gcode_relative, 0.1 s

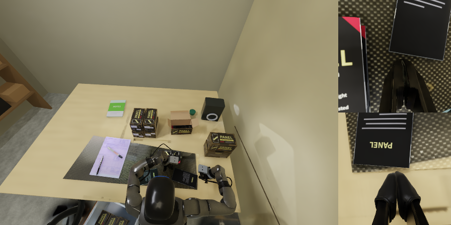R 194 -243 25, -4 57 -82, 96 -19 -19, 0. L 251 -51 25, -23 -47 -85, -97 14 18, 0. Camera -72 -17 1042, 64 0 -77, 2 -100 2

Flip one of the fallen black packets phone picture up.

T1 G91 G1 X0.4 Y0.1 Z-2.2
T2 G91 G1 X-0.1 Y0.5 Z-2.6
